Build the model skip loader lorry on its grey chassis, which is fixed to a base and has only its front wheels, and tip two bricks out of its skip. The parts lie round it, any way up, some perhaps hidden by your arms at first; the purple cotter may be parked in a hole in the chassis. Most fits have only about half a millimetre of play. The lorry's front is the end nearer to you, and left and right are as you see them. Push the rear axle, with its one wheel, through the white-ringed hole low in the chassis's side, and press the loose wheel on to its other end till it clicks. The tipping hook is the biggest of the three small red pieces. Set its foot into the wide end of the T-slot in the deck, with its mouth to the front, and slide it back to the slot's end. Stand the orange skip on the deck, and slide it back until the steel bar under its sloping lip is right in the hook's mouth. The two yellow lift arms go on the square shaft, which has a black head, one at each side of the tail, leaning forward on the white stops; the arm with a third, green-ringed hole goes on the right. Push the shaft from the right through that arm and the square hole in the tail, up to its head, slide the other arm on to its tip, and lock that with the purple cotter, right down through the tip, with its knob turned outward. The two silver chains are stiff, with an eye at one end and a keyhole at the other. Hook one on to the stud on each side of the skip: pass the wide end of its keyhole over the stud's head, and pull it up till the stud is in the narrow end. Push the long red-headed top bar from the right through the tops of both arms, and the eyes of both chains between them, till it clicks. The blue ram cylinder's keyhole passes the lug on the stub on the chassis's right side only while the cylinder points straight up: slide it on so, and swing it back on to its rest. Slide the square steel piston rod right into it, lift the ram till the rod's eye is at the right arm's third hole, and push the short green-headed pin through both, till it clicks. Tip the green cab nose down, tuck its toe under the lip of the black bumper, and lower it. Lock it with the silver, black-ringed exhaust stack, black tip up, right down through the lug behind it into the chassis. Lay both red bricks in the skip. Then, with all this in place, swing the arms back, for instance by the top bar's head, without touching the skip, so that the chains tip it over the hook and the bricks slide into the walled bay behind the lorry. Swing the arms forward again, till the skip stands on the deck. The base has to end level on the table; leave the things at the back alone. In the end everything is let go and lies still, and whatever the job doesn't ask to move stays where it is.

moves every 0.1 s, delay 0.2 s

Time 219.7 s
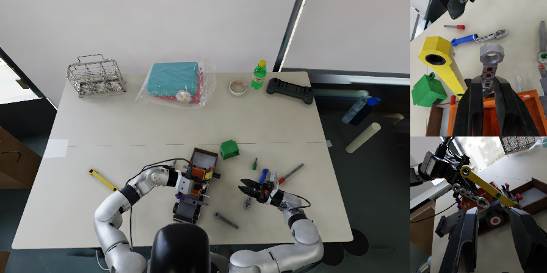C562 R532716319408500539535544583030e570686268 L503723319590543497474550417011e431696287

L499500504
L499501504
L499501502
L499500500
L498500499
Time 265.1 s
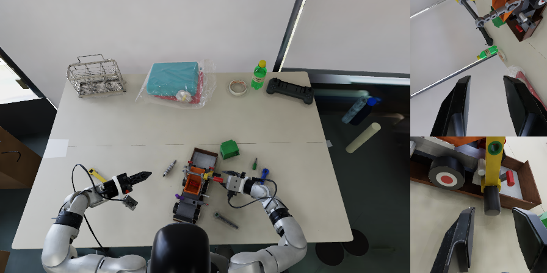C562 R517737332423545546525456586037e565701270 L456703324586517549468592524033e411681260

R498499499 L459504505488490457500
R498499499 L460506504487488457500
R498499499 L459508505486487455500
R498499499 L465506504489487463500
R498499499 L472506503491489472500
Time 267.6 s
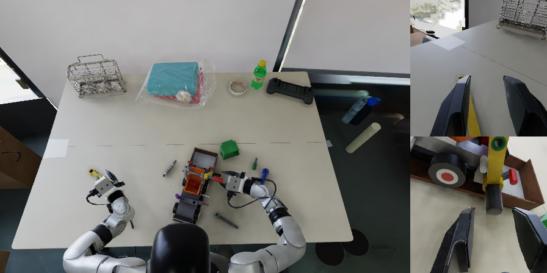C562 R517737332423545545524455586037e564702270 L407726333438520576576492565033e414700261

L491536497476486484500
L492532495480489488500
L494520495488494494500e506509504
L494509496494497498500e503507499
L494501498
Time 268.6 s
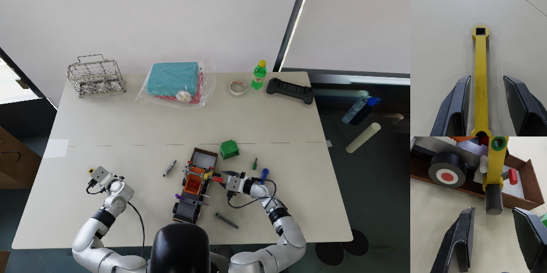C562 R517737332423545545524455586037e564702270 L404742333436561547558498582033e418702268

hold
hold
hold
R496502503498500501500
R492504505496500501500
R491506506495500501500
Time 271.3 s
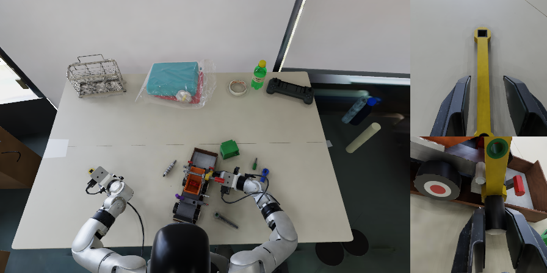C562 R511740335422546542525461589018e560705275 L403742332435561546557499582033e418702268

L492509507
L494507506e507510501
L497505505e506511500
L496503506
L494500506
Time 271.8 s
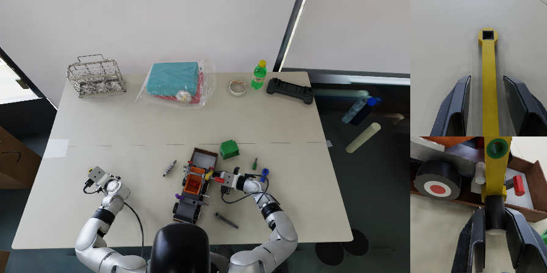C562 R511740335422546542525461589018e560705275 L399746334435561545557500582033e419703269

L496504506
L497504506
L499502505
L500501503500500499466
L503500503500501499466e503505500
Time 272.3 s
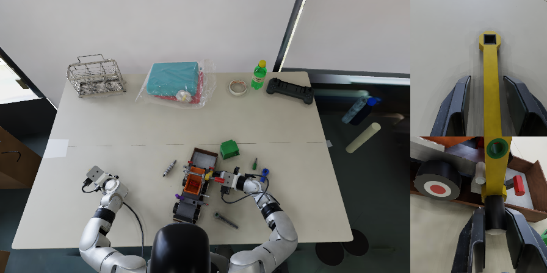C562 R511740335422546542525461589018e560705275 L396748335435561545557500582033e421705269

L503500503500501499480e503505500
L502499502500501500487
L502500501500501500487
L502500501500500500487
L502500501
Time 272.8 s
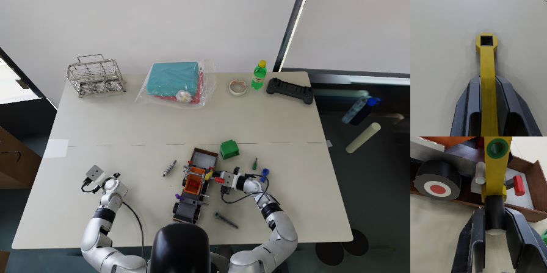C562 R511740335422546542525461589018e560705275 L396748336435561545557500582014e421706269

L502500501
hold
hold
hold
hold
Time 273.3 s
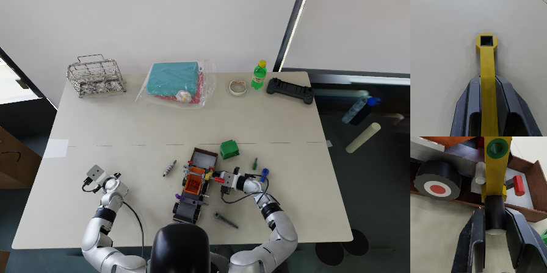C562 R511740335422546542525461589018e560705275 L397748336435561546557499582014e421706269

L500489500
L501477500
L508460501499504510490
L515450501497507520490
L523446502494512536490
L528448502492514545490
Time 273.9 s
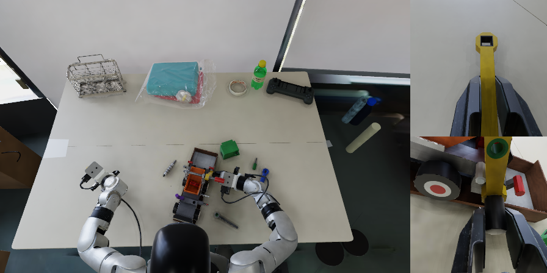C562 R511740335422546542525461589018e560705275 L398739336432557546558505581014e420704270

L529453501493515551490
L528458500493515552490e506502507
L529465501494515553490e508512502
L529466502496515553490
L527468502498515554490
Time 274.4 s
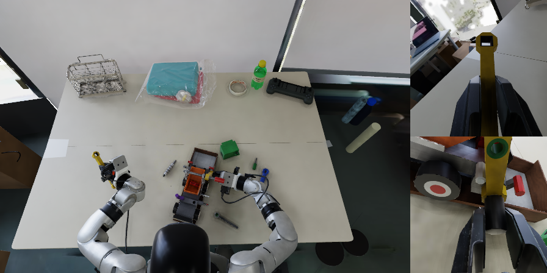C562 R511740335422546542525461589018e560705275 L410718338420512559555554564014e420701274

L529471502499515554490
L531478502501515553490e499501498
L532483502502515553490e498502496
L531486502503515553490
L532488502504515553490
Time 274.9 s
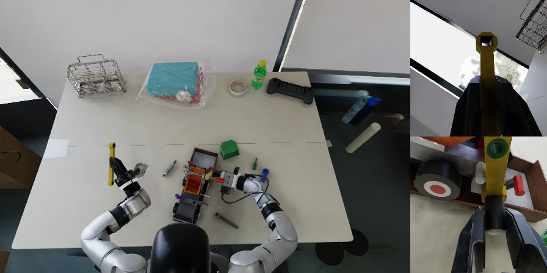C562 R511740335422546542525461589018e560705275 L422706340449461576511585551014e422702274

L532493502505515553490
L531499501506516553490e497493500
L530503500507516553490e497495500
L530504500508517552490
L530508501509517552490
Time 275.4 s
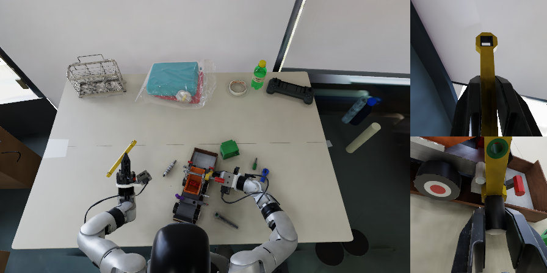C562 R511740335422546542525461589018e560705275 L435701342510438578460569560014e421699275

L528512501509516552490
L526517500509516551490
L526519500510517551490
L524523500510518551490
L522525501511518551490
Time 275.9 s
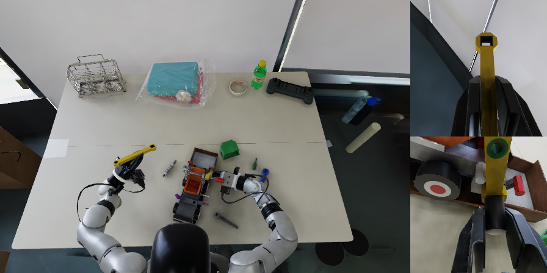C562 R511740335422546542525461589018e560705275 L449702343571461559444519580014e423694280

L520528501511517551490
L518530502511517551490
L517533502511518551490
L516535503511518551490
L515538504511517549490
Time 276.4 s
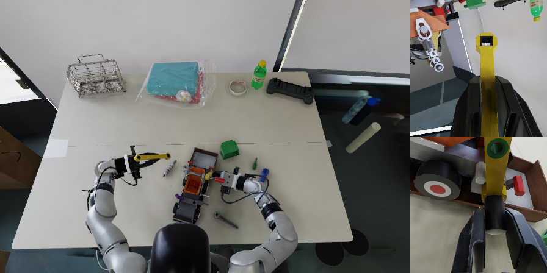C562 R511740335422546542525461589018e560705275 L463713343594519529477472593014e430689288

L516541503511516547490
L515533501508510534490
L513524498505505521490
L511515496501501510490e501487501
L510507497500500505490e499491500
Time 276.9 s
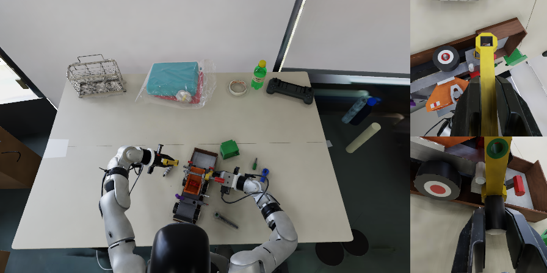C562 R511740335422546542525461589018e560705275 L474727343571570512523460589014e440682294

L506498502
L503496504
L500495506503498500490
L499495506503498500490
L498496506502498500490
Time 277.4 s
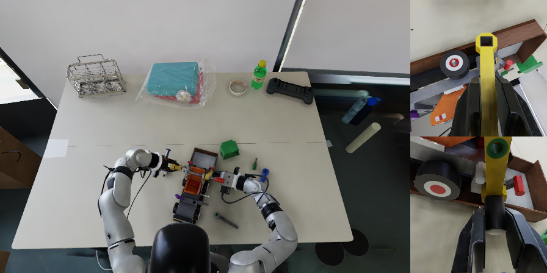C562 R511740335422546542525461589018e560705275 L477731340566574510528464589014e441679295

L497496507502498501490
L498496506
L499498503
L500499502
hold
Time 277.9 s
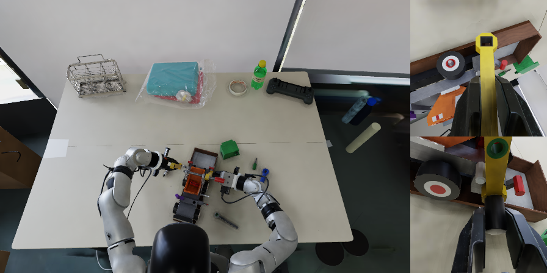C562 R511740335422546542525461589018e560705275 L477730341566574512527462588014e441678295

hold
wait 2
L502500500
L503501500
L503501500
L503500500
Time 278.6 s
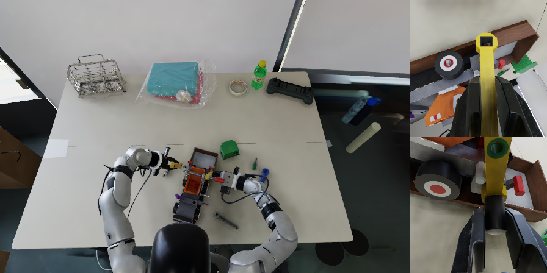C562 R511740335422546542525461589018e560705275 L477730342566574512527462588014e441678295

L505500499
L508500497
L506501497
L505502496
L506501497
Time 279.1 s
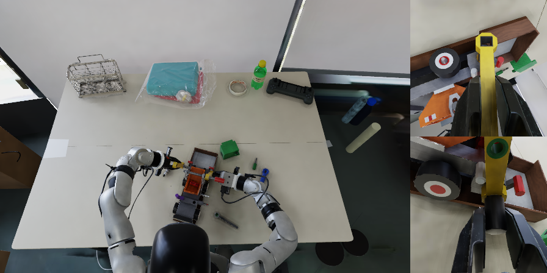C562 R511740335422546542525461589018e560705275 L479729342566574513526461588014e441677295

L505501497
L503500498
L503500498
L503500498
L503500499
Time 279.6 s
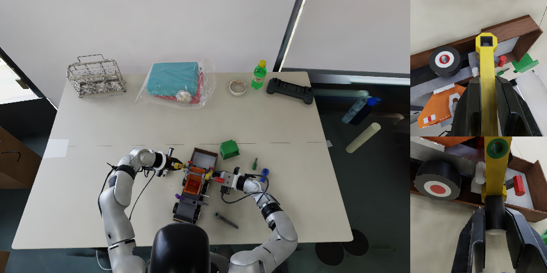C562 R511740335422546542525461589018e560705275 L480730341566574513526462589014e442676295

L503500499
L503500499
L502500499
L502500499
L502500499
L502500499
hold
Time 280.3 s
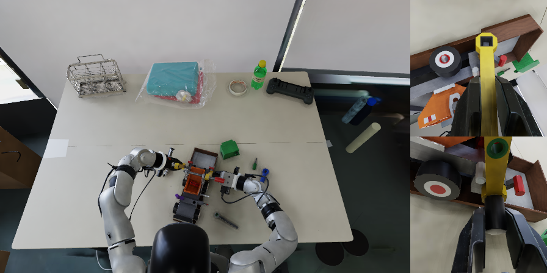C562 R511740335422546542525461589018e560705275 L480730341565574513526462589014e442676295

L503500499
L505500498
L507500497
L509500497
L511500496
L512500496
L513500495501502497490
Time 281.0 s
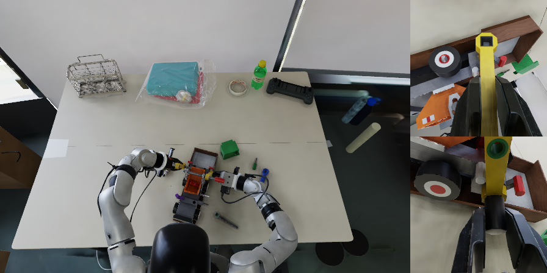C562 R511740335422546542525461589018e560705275 L480730341564575514525462589014e442675295

L514500495502502496490
L514500494502502496490
L511500494502502497490
L510500495502502498490
L509500496501502498490
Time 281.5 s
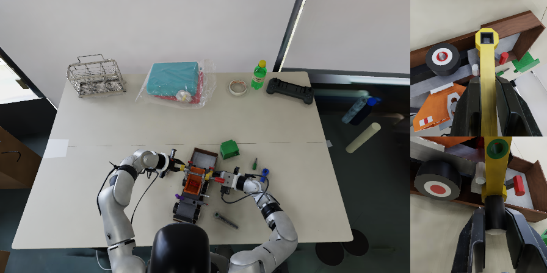C562 R511740335422546542525461589018e560705275 L482730340565574515525460588014e442673295

L509500497500502498490
L509500497500502498490
L509500496500502498490
L509500496500502498490
L509500496500502498490
L509500497500502498490
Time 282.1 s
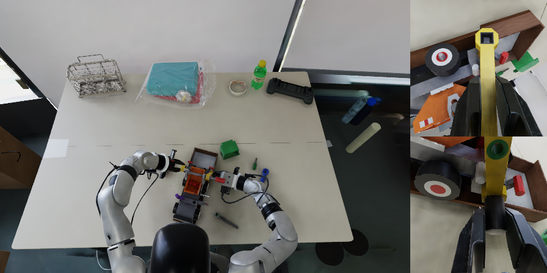C562 R511740335422546542525461589018e560705275 L483730340565574517525459588014e442673295

L509500497500502498490
L509500497500503498490
L509500496500503498490
L509500496500502497490
L509500496500502497490
L509500496500502497490
L507500497500502498490
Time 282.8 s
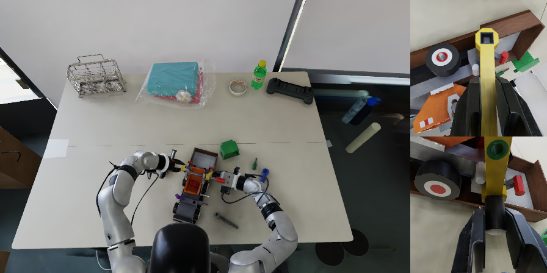C562 R511740335422546542525461589018e560704275 L483730340565574517525459588014e442673295

L505500498500502498490
L503500498499502498490
L502500499499502498490
L502500499499501498514
L502500499500501498513
L501500499500501499510
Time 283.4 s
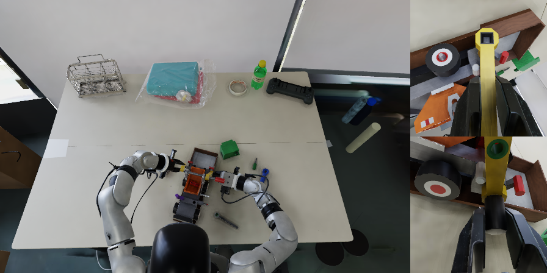C562 R511740335422546542525461589018e560705275 L483730340566574516526459587014e442673295

L495501502
L494501502
L494501502
L496500502
L497500502
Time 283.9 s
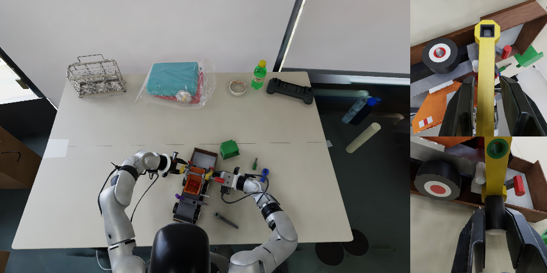C562 R511740335422546542525461589018e560705275 L485730339567573514527458587025e442674295

L498500501
hold
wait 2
R500501500499500500490 L495502502
R500501500498500500490 L492502504500499501500
R499501499497501500490 L489502506
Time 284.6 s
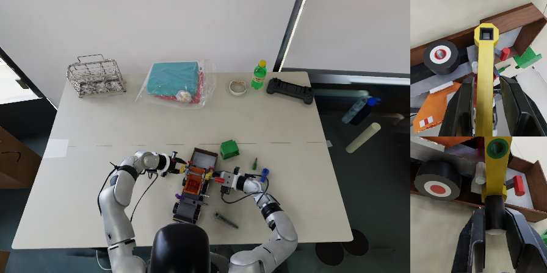C562 R511740335422546542525461589018e560704275 L484730340567573514526459587025e442674295

R499501499496501500490 L490500506
R499501499496501500490 L493503506501499502500
R499501499496501501490 L496505507502499503500
R499501499497501501490 L497508507501498504491
L496510508501498505491
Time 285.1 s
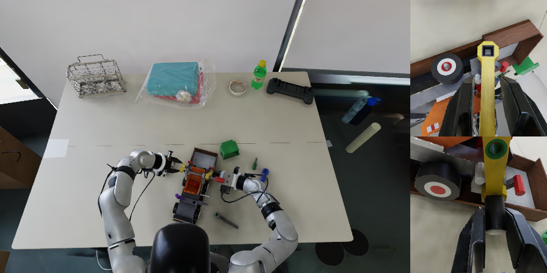C562 R511740335423548542525463589018e560704275 L479732342565574515526459588025e442677295

L496507506501498504494
L497506505501499503500
L498507504501499503500
L498507505501498504500
L498507505501498504500
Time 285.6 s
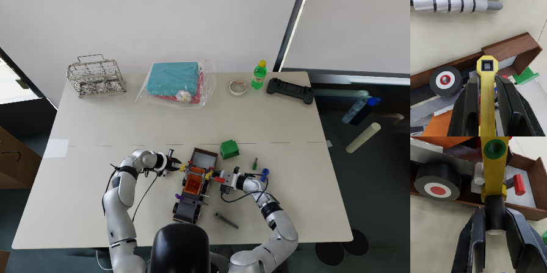C562 R511740335423548541526464590018e560704275 L479735344561577517526460588017e443680296

L498508505501498504500
L498507505502499504500
L498505504501499503500
L498503502
L498501501
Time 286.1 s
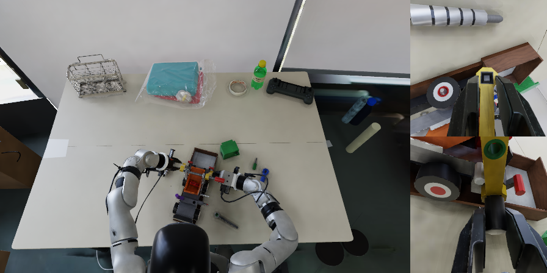C562 R511740335423548541526464590018e560704275 L478738345557580519525461588017e445681296

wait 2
L501501500
L503501499
L504501499
L505501498
L506500499
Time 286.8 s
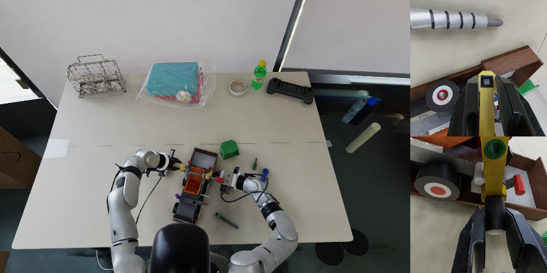C562 R511740335423548541526464590018e560704275 L479739345556580519525461589017e446681296

L507500498
L508500498
L508499497
L508499497
L508500497
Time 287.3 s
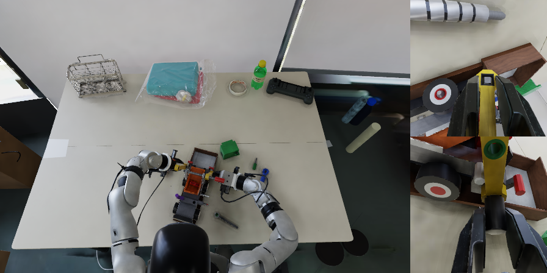C562 R511740335423548541526464590018e560704275 L481739345556581520525461589017e446680296

L507500497
L506500498
L505500498
L505500499
L504500499
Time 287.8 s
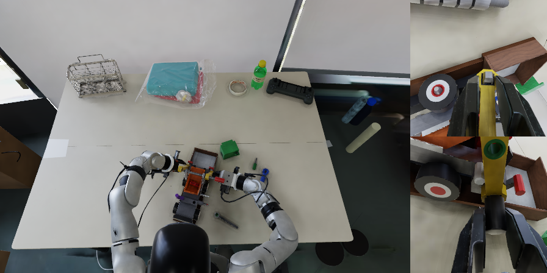C562 R511740335423548541526464590018e560704275 L483739344556581520525461589017e447679296

L503499499
L503499499
L503499499
hold
hold
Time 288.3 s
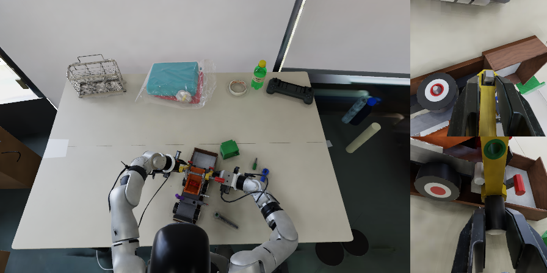C562 R511740335423548541526464590018e560704275 L484739344556581520525461589017e447678297

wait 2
L491494501
L481489501
L478481494498497500500
L480476487495493500500
L488477475491487499515
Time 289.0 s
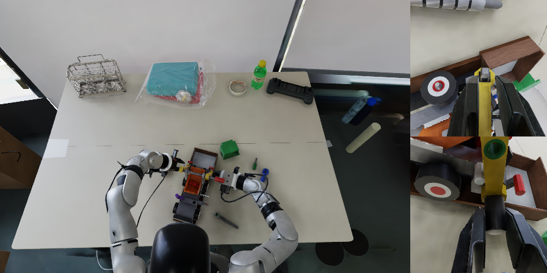C562 R511740335423548541526464590018e560704275 L480736344556580521525460588017e445676295

L493482466487483499515
L496487462485480498509
L496491462485480498500e478477478
L496495464486481498500e477486479
L498493467487483498500
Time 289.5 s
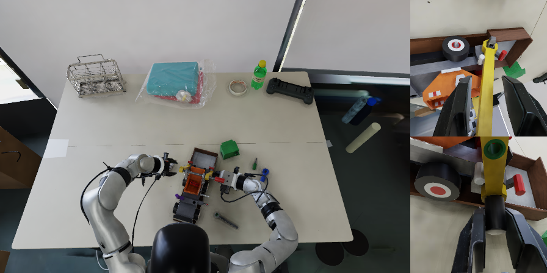C562 R511740335423548541526464590018e560704275 L476723335553581524504469595031e438658288

L502493465487483499500
L499495463486480498500
L497502459484478498500e480500481
L495507458483477498500e478506484
L498508464487483499500
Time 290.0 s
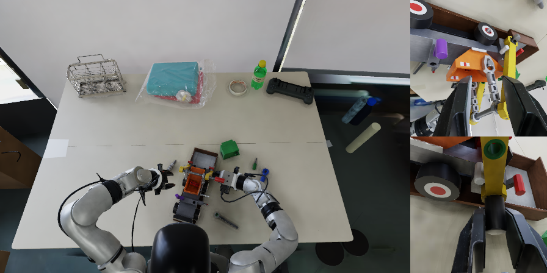C562 R511740335423548541526464590018e560704275 L474718322549583526474485595031e431651278

L501508470490488500500
L501507482493493500500
L502505490496497499500e496506500
L501503495e496506501
L502502496
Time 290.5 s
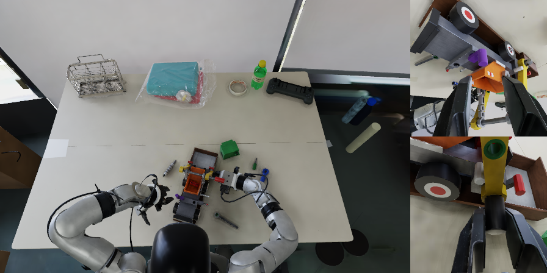C562 R511740335423548541526464590018e560704275 L473720311545586526452499588031e425652273

L502501497
L501502497
L501502498
L501501498
hold
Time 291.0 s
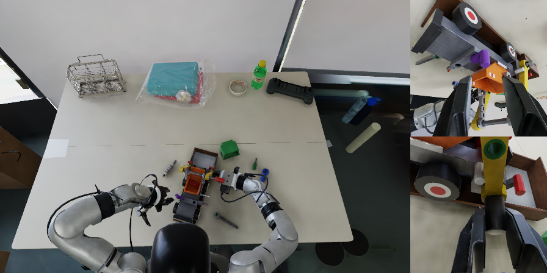C562 R511740335423548541526464590018e560704275 L473720310545586525452500588031e424654273

hold
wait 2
L503508502
L506513504499500499500
L508513506
L508508509
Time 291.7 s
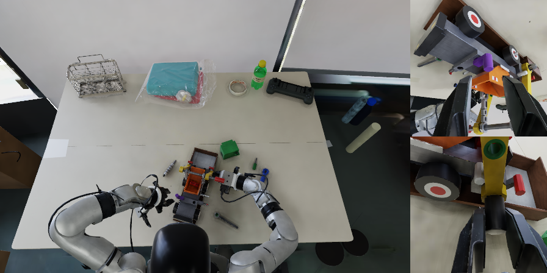C562 R511740335423548541526464590018e560704275 L474723309545586523452502588031e425654275

L507506507502500498500
L504504506e499508505
L504504505e498508504
L504503505
L504504506
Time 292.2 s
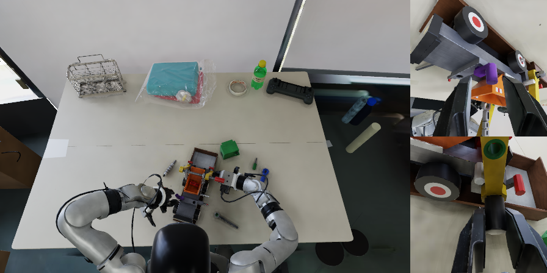C562 R511740335423548541526464590018e560704275 L477727310547585522453503588031e427657279

L504505505
L503502505
L502499504501500499469
L501498503501500500469
L501498503501500500483
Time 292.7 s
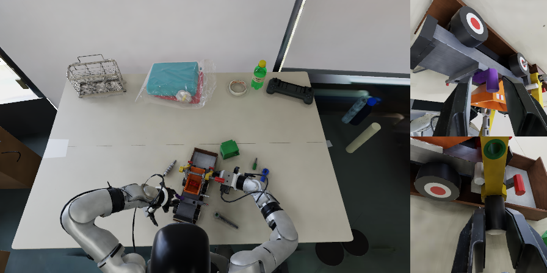C562 R511740335423548541526464590018e560704275 L478730311547586522453503588024e427659281

L501499502501500500489
L501498502501500500489
L501498502501500500489
L501499502
L501499501
hold
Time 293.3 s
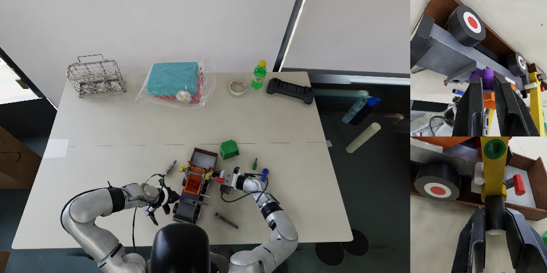C562 R511740335423548541526464590018e560704275 L478730312546586523453502588012e428659281

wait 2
L500493500
L500486500
L500482499
L499482498
L499489498
L497498496497500501490
